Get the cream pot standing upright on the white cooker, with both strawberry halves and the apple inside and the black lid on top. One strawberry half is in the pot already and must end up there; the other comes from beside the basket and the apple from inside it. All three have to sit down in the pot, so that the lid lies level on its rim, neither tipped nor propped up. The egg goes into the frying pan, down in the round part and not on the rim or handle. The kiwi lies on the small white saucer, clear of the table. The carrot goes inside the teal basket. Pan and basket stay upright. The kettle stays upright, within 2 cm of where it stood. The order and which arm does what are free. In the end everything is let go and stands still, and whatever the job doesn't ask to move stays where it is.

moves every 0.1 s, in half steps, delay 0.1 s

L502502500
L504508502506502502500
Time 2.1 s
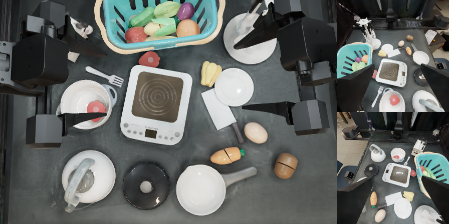C584 R527600273424564491491502600087 L477601271577564501502498400086

L508516506512506505500
L511524511520510507500
L515532515523510511500
L517538517529512513500
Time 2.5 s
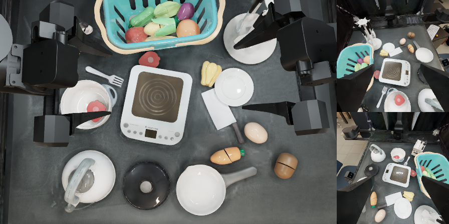C584 R527600273424564491491502600087 L479604272575566503497507400086

L519542517533516514500
L521550521537520516500
L521556523539522520500
L519558525541526522500
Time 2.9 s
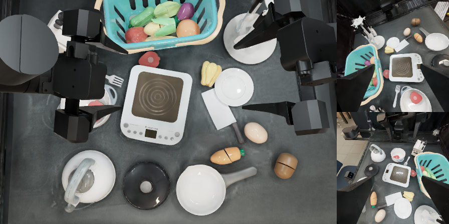C584 R527600273424564491491502600087 L483613275569572510483529406086

L517562527543528524500
L517566527543530526500
L515568529545532528500
L513568529545534530500
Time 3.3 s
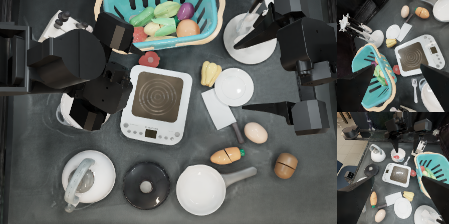C584 R527600273424564491491502600087 L486626280559579518458549423086

L509568528543534530500
L507568526540536532500
L503568526538536534500
L501564528536536534500
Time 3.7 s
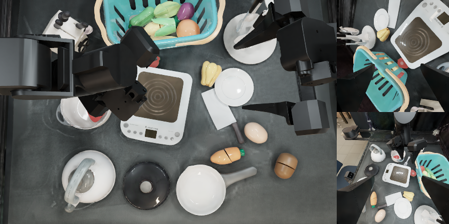C584 R527600273424564491491502600087 L487640285548583528431555453086

L497560526534536534500
L495560524532536534500
L493556522528534533500
L493552520524530531500
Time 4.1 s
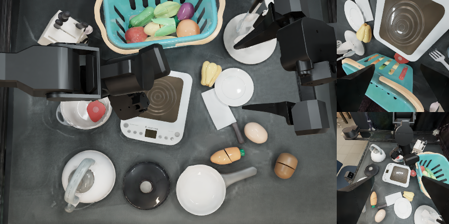C584 R527600273424564491491502600087 L487652290537586536411544485086

L491546518521528529500
L491540516519526525500
L493534514515522523500
L493528512511516519500
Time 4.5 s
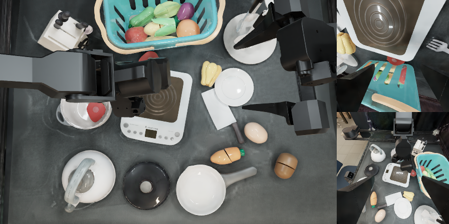C584 R527600273424564491491502600087 L485661293528586542404527508086

L496520508507512512500
L496510504506506506500
L498504502
hold
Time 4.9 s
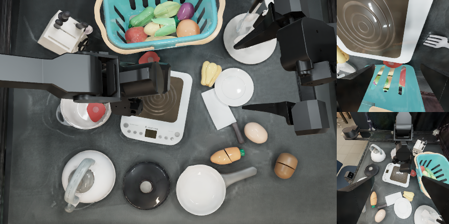C584 R527600273424564491491502600087 L484664295525586544403519517086

hold
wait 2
L506506506500500500482
L509512514500498498482
L511514517500496498492
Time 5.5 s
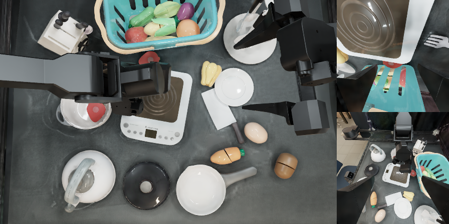C584 R527600273424564491491502600087 L484665295525586544403519516067

L509510514500496496508
L507512512
L507512510
L506512508500500502500
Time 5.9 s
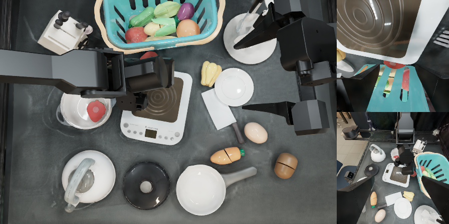C584 R527600273424564491491502600087 L486667298526586545403522514067

L506510508
L506508508
L506510506
L506508506
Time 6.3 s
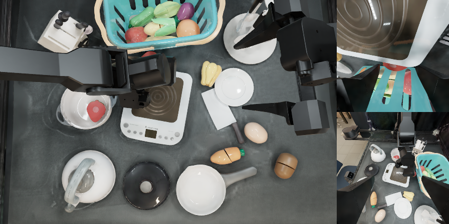C584 R527600273424564491491502600087 L487669300525586545403521514067

L502504504
L500504504500500502500
L502506504500502504500
L504506506
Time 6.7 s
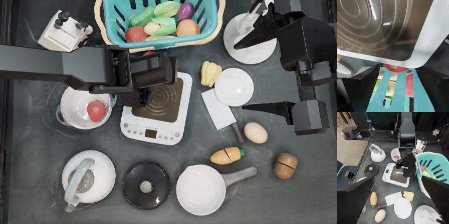C584 R527600273424564491491502600087 L488670300524586545403520514067

L502508506500500504500
L504508506
L504506504498500502500
L504506506498502504500
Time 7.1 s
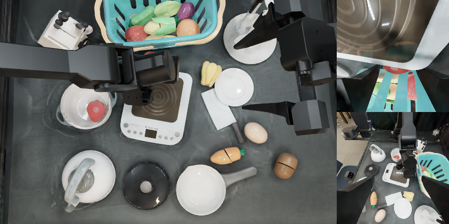C584 R527600273424564491491502600087 L489671301523587544403518515067

L504506506
L502508506
L502506504
L500504502
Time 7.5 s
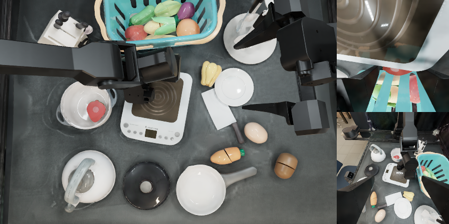C584 R527600273424564491491502600087 L489673302522587544403517515067

hold
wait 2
L500500500500500502495
L500500500500500502495
L500500500500500500494
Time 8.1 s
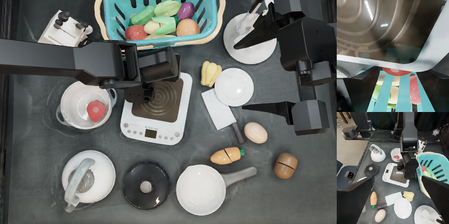C584 R527600273424564491491502600087 L489673303521587544402516515062

L500500500500500500494
L500500498500500500494
L500500500500500500494
L498500500500500500494
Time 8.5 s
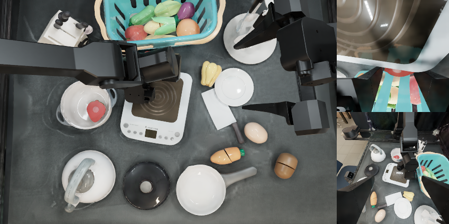C584 R527600273424564491491502600087 L489673303521588544402516515051

L500498500500500500494
L498500500500500502495
L500500500500500500495
L502500500500500500507
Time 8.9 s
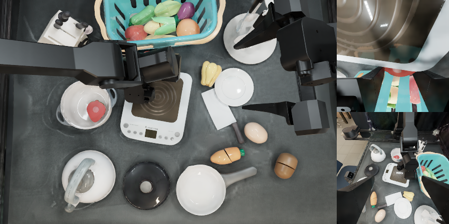C584 R527600273424564491491502600087 L489673303521588543402516515048

hold
hold
hold
hold
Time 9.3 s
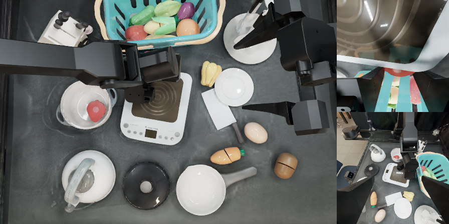C584 R527600273424564491491502600087 L489673303521588543402516515048

L498488502502498492500
L496476504505496484500
L494474504507496484500
L494474496505498488500
L495476486502502490500
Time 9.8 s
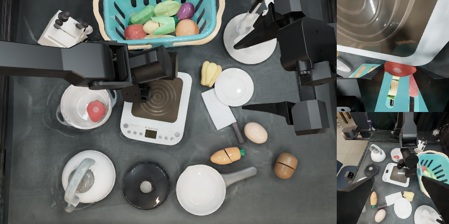C584 R527600273424564491491502600087 L489669303527584546404523514048

L495476482500502490500
L497480484500502492500
L497480484
L495482480498502498500
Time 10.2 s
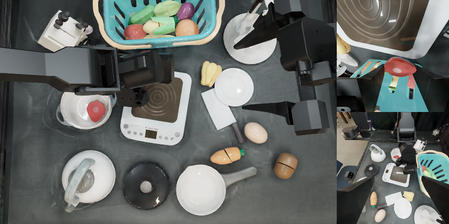C584 R527600273424564491491502600087 L488664300533582547406529516048

L495484482
L496492492
hold
hold
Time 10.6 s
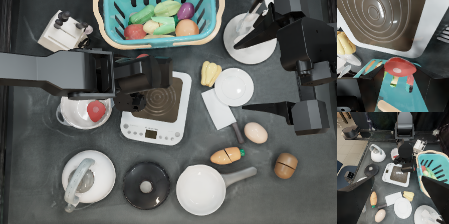C584 R527600273424564491491502600087 L487662297534582546406530516048

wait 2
L498498496498502504500
L493494490495512512500
L483488479493526522500
L472482467491538530500
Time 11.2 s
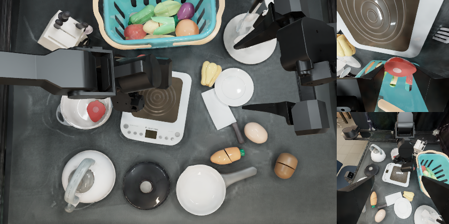C584 R527600273424564491491502600087 L486661296532585543405525520048

L464474458486546533500
L456468452482550535500
L446462449480554535500
L442456449478554531500
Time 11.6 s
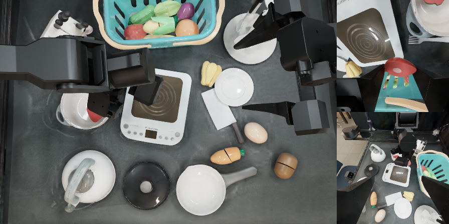C584 R527600273424564491491502600087 L478655287521595524413508548048

L442454451477548527500
L448458455479540521500
L458466466483532515500
L475478479490520509500
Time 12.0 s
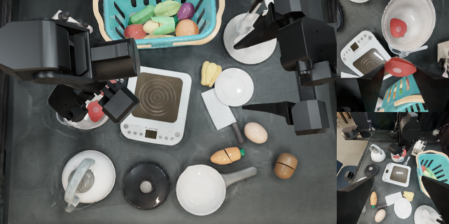C584 R527600273424564491491502600087 L467646279509600504431503572048

L490490492496508504500
hold
hold
hold
